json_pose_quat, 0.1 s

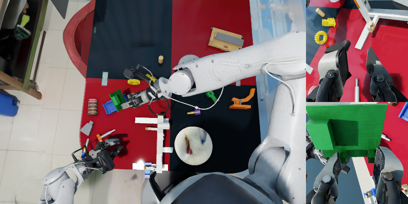R 448 -53 242, 37 80 -48, 18 -57 -80, 47. L 352 72 184, -3 -93 -37, -88 20 -43, 22. Camera 253 -33 994, 17 -14 -97, -64 -77 0
{"right": {"position": [0.448, -0.053, 0.242], "rotation": [0.465, -0.860, 0.007, -0.211], "gripper": 0.047}, "left": {"position": [0.352, 0.072, 0.184], "rotation": [0.297, 0.419, -0.715, 0.474], "gripper": 0.022}}

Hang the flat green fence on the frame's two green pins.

{"right": {"gripper": 0.002}, "left": {"position": [0.369, 0.066, 0.204], "rotation": [0.263, 0.362, -0.765, 0.464], "gripper": 0.021}}
